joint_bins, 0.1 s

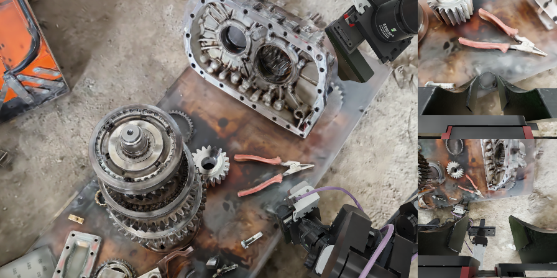R joints -10 86 110 -86 -6 -10, 281 -248 418, 48 2 -88, 3 -100 0, 87. L joints -73 127 35 42 -51 -43, 209 -80 23, 86 -16 -49, -19 -98 0, 40. Camera 152 217 1049, 28 -26 -92, -69 -73 0

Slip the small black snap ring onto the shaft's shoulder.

128 128 128 128 128 128 255 128 127 127 128 130 129 98
